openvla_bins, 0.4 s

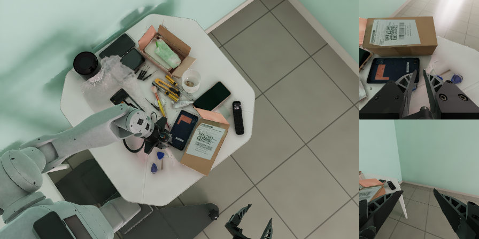R 264 312 979, 58 -70 41, 80 59 -13, 82. L -39 95 1168, 49 38 79, -44 88 -16, 22. Camera 1216, 0 -18 -98

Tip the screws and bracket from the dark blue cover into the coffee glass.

128 128 128 128 128 128 255 131 130 132 128 128 128 66
